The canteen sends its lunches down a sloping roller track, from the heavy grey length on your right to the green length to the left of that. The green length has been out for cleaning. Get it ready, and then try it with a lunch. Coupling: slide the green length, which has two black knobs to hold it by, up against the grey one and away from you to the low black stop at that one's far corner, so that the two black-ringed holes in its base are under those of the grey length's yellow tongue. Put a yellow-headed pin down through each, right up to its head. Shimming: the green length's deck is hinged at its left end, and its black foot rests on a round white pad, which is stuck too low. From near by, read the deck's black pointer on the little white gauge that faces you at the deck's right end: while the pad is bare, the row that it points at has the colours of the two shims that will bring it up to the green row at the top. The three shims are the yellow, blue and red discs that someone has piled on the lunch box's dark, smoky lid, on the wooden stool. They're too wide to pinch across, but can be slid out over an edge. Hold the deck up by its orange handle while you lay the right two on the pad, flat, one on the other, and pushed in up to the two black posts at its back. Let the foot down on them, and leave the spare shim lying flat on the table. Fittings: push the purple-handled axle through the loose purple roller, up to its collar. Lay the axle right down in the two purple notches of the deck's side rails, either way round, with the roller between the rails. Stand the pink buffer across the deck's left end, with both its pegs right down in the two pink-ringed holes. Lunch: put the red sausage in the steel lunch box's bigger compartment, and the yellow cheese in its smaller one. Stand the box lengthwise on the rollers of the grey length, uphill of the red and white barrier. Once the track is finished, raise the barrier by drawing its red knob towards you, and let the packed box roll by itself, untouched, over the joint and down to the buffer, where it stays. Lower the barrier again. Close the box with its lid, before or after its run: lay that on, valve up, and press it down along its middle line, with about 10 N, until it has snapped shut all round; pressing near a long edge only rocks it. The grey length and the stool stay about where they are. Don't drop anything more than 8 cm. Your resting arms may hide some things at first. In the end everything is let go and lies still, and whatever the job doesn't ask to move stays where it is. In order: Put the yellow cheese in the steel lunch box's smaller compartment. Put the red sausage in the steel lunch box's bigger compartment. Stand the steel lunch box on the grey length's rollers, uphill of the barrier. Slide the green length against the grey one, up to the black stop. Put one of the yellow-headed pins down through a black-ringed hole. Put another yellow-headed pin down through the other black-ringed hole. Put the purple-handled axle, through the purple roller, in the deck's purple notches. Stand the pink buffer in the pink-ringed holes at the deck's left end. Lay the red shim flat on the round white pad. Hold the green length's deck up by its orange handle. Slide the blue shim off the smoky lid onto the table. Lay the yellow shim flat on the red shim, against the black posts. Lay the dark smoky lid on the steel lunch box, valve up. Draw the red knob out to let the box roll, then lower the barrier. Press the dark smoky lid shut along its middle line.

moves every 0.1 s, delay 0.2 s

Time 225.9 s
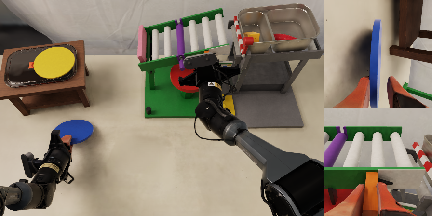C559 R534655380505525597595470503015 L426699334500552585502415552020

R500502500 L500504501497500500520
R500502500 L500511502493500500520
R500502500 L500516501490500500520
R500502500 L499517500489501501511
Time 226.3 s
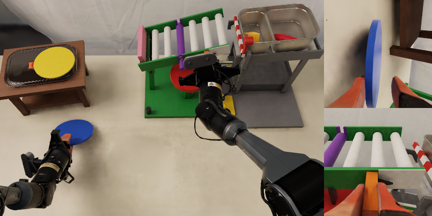C559 R534655380505525597595470503015 L426699334500553585502415553034

R500502500 L499517499490501501505
R500502500 L500512499493501501500
R500502500 L500511499494501500500
R500502500 L500511500494501500500
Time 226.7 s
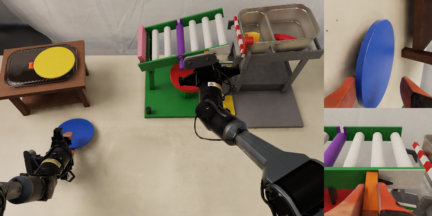C559 R534655380505525597595470503015 L426703335500561579502421561049

R500502500 L500512500493500500500
R500502500 L499513499493500501500
R500502500 L498511499494500501500
R500502500 L499507499496501501500
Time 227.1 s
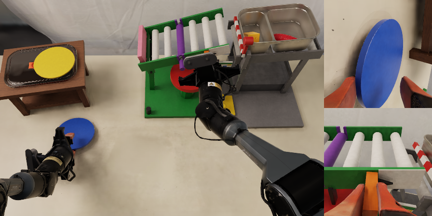C559 R534655380505525597595470503015 L427706335501566575502425566049

R500502500 L499505499
R500502500 L499503499
R500502500 L499503499
R500502500 L499503499
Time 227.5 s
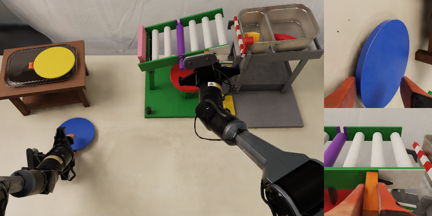C559 R534655380505525597595470503015 L427707335501568573502427568049

R500502500 L499503499
R500502500 L499502499
R500502500
R500502500
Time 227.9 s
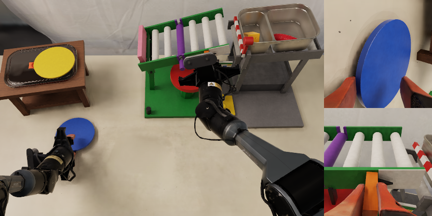C559 R534655380505525597595470503015 L426708335501569573503427569049

R500502500
R500502500 L499498483
R500503500 L498496465
R500502500 L498475470506499501500
R500502500 L499453484513499503500
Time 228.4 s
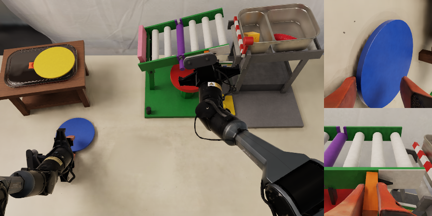C559 R534655380505525597595470503015 L426708332501569572503428569049

R500502500 L498442507517498504540
R500502500 L496443518516496503540
R500502500 L493451532512495502533
R500502500 L492456543510494501514
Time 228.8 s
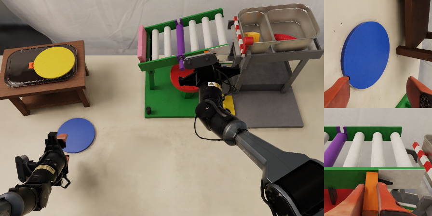C559 R534655380505525597595470503015 L425693329497559581505419559072

R500502500 L491463549507494500505
R500502500 L489469552505493499500
R500502500 L489481554502493498500
R500502500 L487488556500493498500
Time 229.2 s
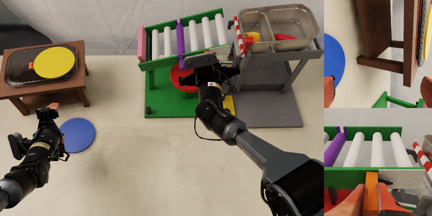C559 R534655380505525597595470503015 L422678344491548587503412548096

R500502500 L488500555498494498500
R500502500 L489509553497495497500
R500502500 L490512551497496497500
R500502500 L491510549498497496500
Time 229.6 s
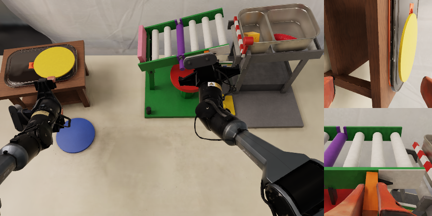C559 R534655380505525597595470503015 L418674364486547587498412547096

R500502500 L495505531499498498500
R500502500 L498503514
R500502500 L500502502
R500502500
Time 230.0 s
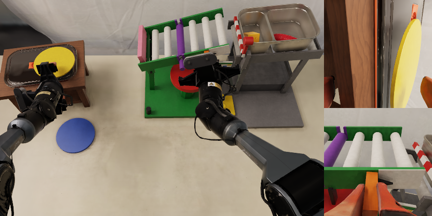C559 R534655380505525597595470503015 L415678378484549586494413548096

R500502500
R500502500
R500502500
R500502500
L499506507
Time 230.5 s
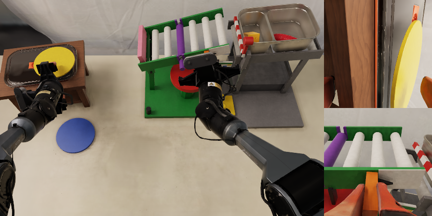C559 R534655380505525597595470503015 L415678379484549586493413549096

R500502500 L496512514
R500502500 L496518512
L497521507
R500502500 L497513503
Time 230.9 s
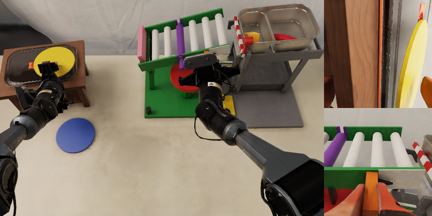C559 R534655380505525597595470503015 L415681381485550585493413550096

R500502500 L498511501
R500502500 L498510499
R500502500 L498510498
R500502500 L500511491
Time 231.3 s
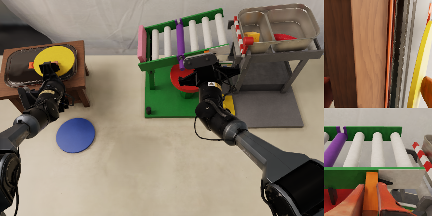C559 R534655380505525597595470503015 L414682383484547587493412547096

R500502500 L501511484
R500502500 L502511478
R500502500 L504511475497500499500
R500502500 L505511474497501499500
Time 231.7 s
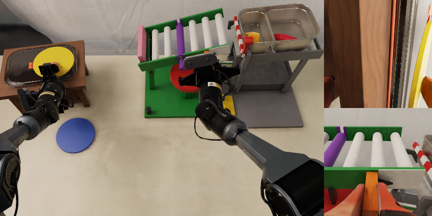C559 R534655380505525597595470503015 L414682381483546587494411546096

R500502500 L506511474497501499500
R500502500 L506511474497501499500
R500502500 L507511474496501499500
R500502500 L508511473496501499500
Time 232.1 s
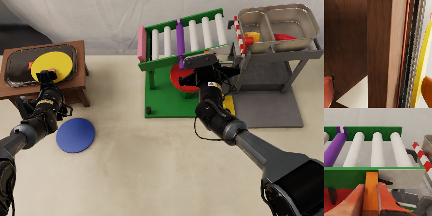C559 R534655380505525597595470503015 L414683375483546587493411545097

R500502500 L508511473496501499500
R500502500 L507511480497501499500
R500502500 L506511487497501499500
R500502500 L505511491496501499500
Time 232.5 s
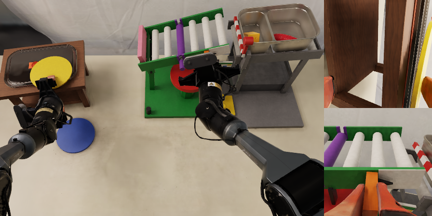C559 R534655380505525597595470503015 L415683368483546587493411545097

R500502500 L505510492496501499500
R500502500 L505497491496502500500
R500502500 L505484491496501500500
R500502500 L507480476497501500500
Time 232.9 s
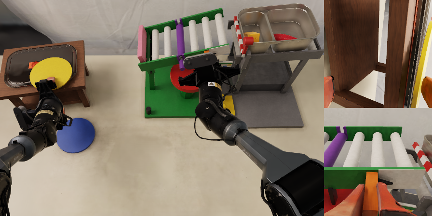C559 R534655380505525597595470503015 L415683367483546587493411545097

L508477465
R500502500 L506478471509499503500
R500502500 L504481484517499506500
L501480496525498507500
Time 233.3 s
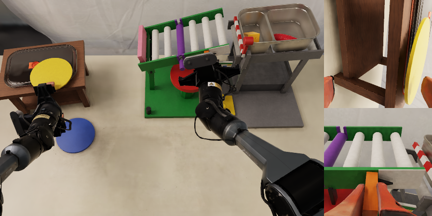C559 R534655380505525597595470503015 L417679358484550585493414550097

R500502500 L500476503530499506500
R500502500 L501477506532501503500
R500502500 L502478506532503501500
L503481507523504500460
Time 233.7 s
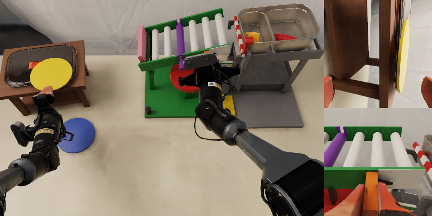C559 R534655380505525597595470503015 L417676355479529593498405530097

R500502500 L503484507514503500460
R500502500 L500487507507501500460
R500502500 L498490507504500500462
R500502500 L498490506504500500475
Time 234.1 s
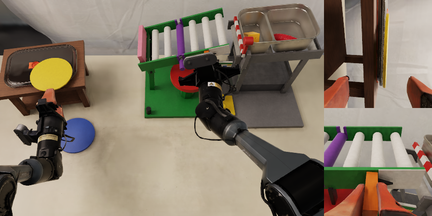C559 R534655380505525597595470503015 L419674357482510598500401510058

R500502500 L498491505504500500490
L499492504503500500500
L499491504504500500500
R500502500 L499491504504500500500
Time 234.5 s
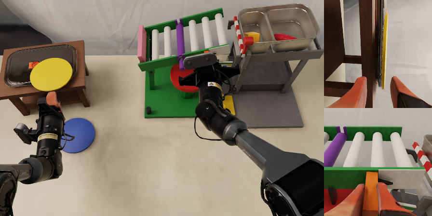C559 R534655380505525597595470503015 L418673358482510598500400510026

R500502500 L498491503504500500500
R500502500 L499491503503500500500
R500502500 L499493502
R500502500 L500496501
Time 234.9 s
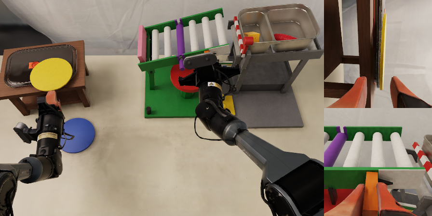C559 R534655380505525597595470503015 L418672358482508598500400508026

R500502500 L500497500
R500502500 L500498500
R500502500
R500502500
R500502500
R500502500
hold
R501502500 L497498505
L494498510
R500502500 L494499511
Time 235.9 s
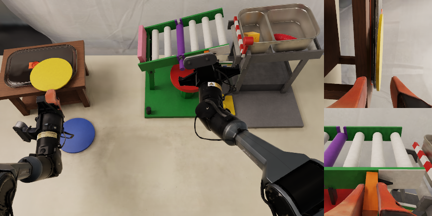C559 R534655380505525597595470503015 L418671359482507598500400507026

R500502500 L496504511499500500500
R500502500 L497509510
R500502500 L498510509497500500500
L498510509496500500500
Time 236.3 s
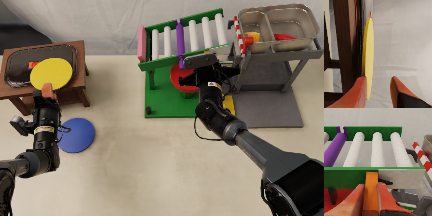C559 R534655380505525597595470503015 L416668363482503598500400503026

R500502500 L498509508496500500500
L499512505496500500500
R500502500 L500514502497500500500
R500502500 L500514501497500500500
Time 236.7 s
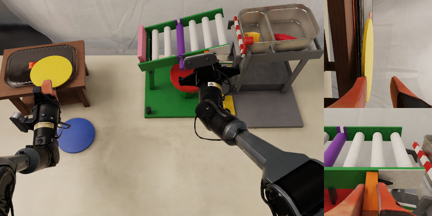C559 R534655380505525597595470503015 L415668365482503598500400503026

R500502500 L500511501
R500502500 L500508500498500500482
R500502500 L500507500498500500482
R500502500 L500506500498500500492
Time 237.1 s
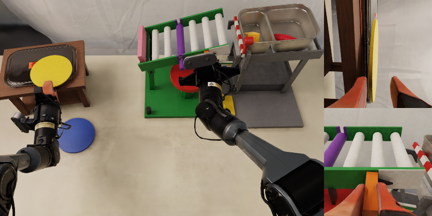C559 R534655380505525597595470503015 L415670366482505598500400505022

R500502500 L500506500
R500502500 L500506500
L500505500
R500502500 L500503500499500500493
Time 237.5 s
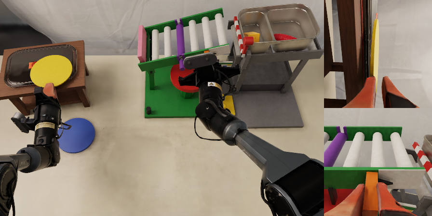C559 R534655380505525597595470503015 L415671366482505598500400505007

R500502500 L500502500499500500493
R500502500
R500502500
R500502500
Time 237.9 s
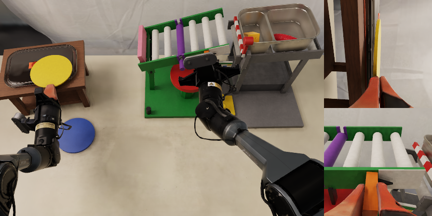C559 R534655380505525597595470503015 L415671366482506598500400506000

R500502500
hold
R501502500
R500502500
R500502500
R500502500
R500502500
R501502500
R500502500 L501500499
R500502500 L501500498
R500502500 L500499499500500500526
R500502500 L500498499500500500526
L500497499500500500518
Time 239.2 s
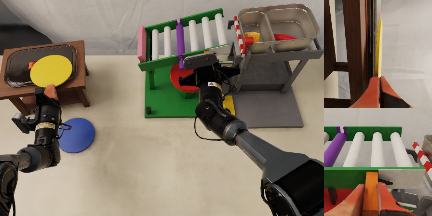C559 R534655380505525597595470503015 L415672366482506598500400507004

R500502500 L500496500
R500502500 L501496494
L502495490
R500502500 L502496487
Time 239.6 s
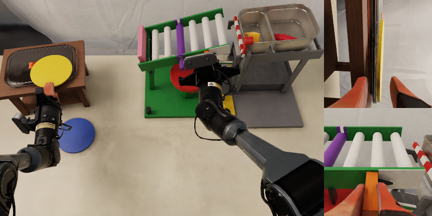C559 R534655380505525597595470503015 L415672366482507598500400508026

R500502500 L503497487
R500502500 L503496488
R500502500 L503495489
R500502500 L503495489
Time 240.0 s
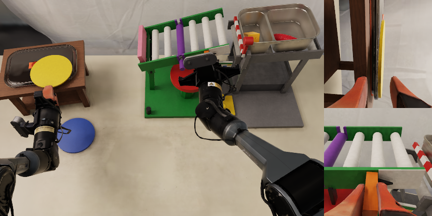C559 R534655380505525597595470503015 L415672362482508598500400509026

R500502500 L503495489
R500502500 L502495492
R500502500 L502495495
R500502500 L502494496
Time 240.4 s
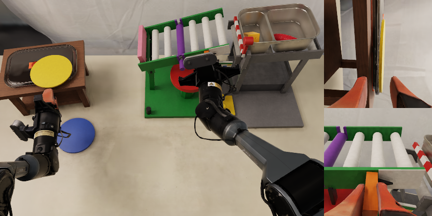C559 R534655380505525597595470503015 L416672360482508598501400509026

L501495497
R500502500 L501495497
R500502500 L501495497
R500502500 L501496498
R500502500 L501497499
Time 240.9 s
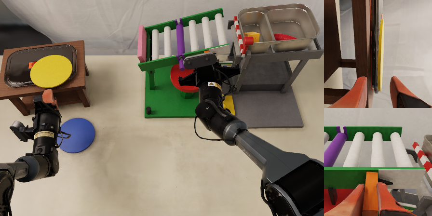C559 R534655380505525597595470503015 L416672359482508598501400508026

R500502500
R500502500
R500502500
R500502500
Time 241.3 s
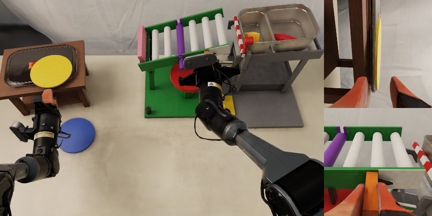C559 R534655380505525597595470503015 L416671359482506598500400507026

R500502500 L500500499500500500540
R500502500 L500501499499500500540
R500502500 L500500499499500500540
R500502500 L500501499499500500537
R500502500 L499511506489499500524
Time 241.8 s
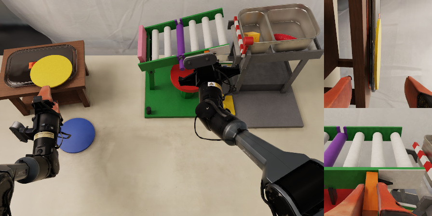C559 R534655380505525597595470503015 L416670358482506598500400506072

R500502500 L497520514479498500509
R500502500 L496519522474498499500
R500502500 L496515525473499498500
R500502500 L496512527475501495500
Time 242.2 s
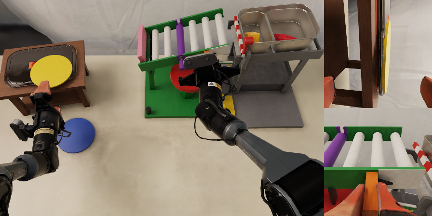C559 R534655380505525597595470503015 L415674361480519596500402519095

R500502500 L495510528476503494500
R500502500 L493513524484502495500
R500502500 L494520519491501498500
R500502500 L495526511496500499500
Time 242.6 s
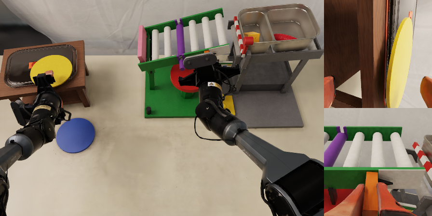C559 R534655380505525597595470503015 L415676371484545588494411545095

R500502500 L496526506
R500502500 L497515505
R500502500 L496510502
R500502500 L496510500
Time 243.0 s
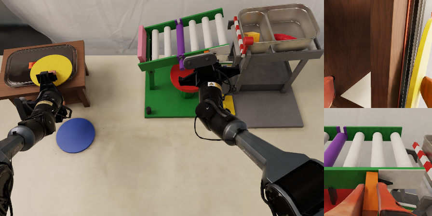C559 R534655380505525597595470503015 L414682374485548587493412547095

R501502500 L497510499
R500502500 L498510494497500500500
R500502500 L498511488497500500500
R500502500 L499511484497500500500
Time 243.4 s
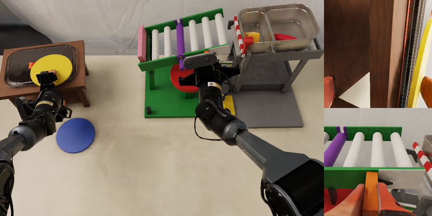C559 R534655380505525597595470503015 L414682374485547587493412546095

R500502500 L500511480497500500500
R500502500 L501511479496500500500
R500502500 L502510479496500500500
L503510484496500499500
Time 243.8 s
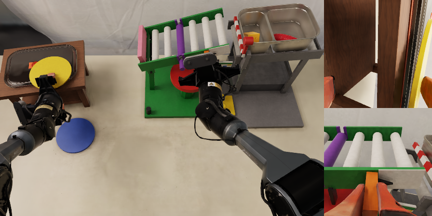C559 R534655380505525597595470503015 L414682371484546588494411545096

R500502500 L502510490496500499500
R500502500 L502510493496500499500
R500502500 L502510494496500499500
R500502500 L502497494496500499500
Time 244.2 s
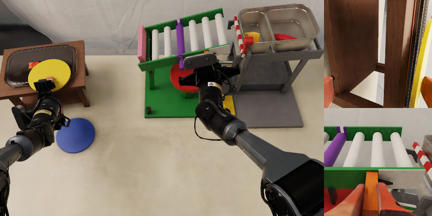C559 R534655380505525597595470503015 L414682367483546587494411545096

R500502500 L502484493496501500500
R500502500 L505480477497501500500
R500502500 L507478463
R500502500 L506480468509499503500
